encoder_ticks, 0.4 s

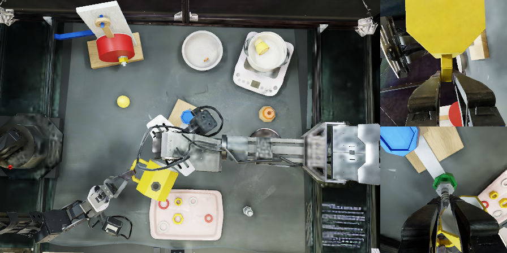R joints -2 27 -20 0 82 141, 7 22 143, 0 1 -100, -79 -62 -1, 11. L joints -51 22 51 93 86 -68, -66 134 122, 57 -82 -5, 6 9 -99, 13. Camera 3 -17 860, 9 -1 -100, 3 -100 1
2029,2350,1824,2047,2980,3654,11,1465,2299,2628,3103,3031,1278,13

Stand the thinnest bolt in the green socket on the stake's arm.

2029,2352,1832,2047,2972,3654,0,1465,2299,2628,3103,3031,1278,0
